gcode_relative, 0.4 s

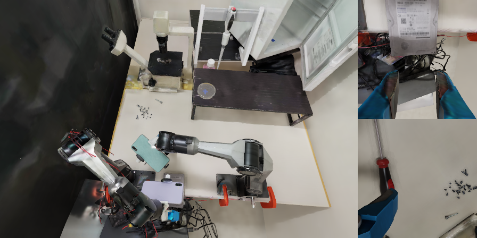R 173 108 83, 32 16 -93, 55 77 32, 59. L -146 64 72, 1 -22 -98, -2 -97 22, 65. Camera -124 40 899, 46 1 -89, 5 -100 2

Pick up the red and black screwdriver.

T1 G91 G1 X-0.2 Y0.0 Z0.1 A0.0 B0.0 C0.0 S58.0
T2 G91 G1 X0.0 Y0.0 Z0.0 A0.0 B0.0 C0.0 S63.9
